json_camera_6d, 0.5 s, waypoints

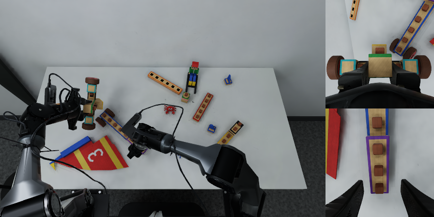R -89 150 835, -13 31 94, 64 -70 32, 53. L -283 -8 763, 30 -14 94, -16 97 20, 31. Camera 884, 1 -42 -91
{"right": {"position": [-0.089, 0.150, 0.835], "rotation": [-0.759, -0.643, 0.104, 0.638, -0.700, 0.320], "gripper": 0.053}, "left": {"position": [-0.283, -0.008, 0.763], "rotation": [0.941, 0.208, -0.266, -0.158, 0.967, 0.198], "gripper": 0.031}}

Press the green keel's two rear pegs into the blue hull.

{"right": {"position": [-0.092, 0.153, 0.833], "rotation": [-0.758, -0.645, 0.101, 0.637, -0.697, 0.329], "gripper": 0.053}, "left": {"position": [-0.284, -0.006, 0.766], "rotation": [0.945, 0.197, -0.260, -0.152, 0.971, 0.183], "gripper": 0.016}}
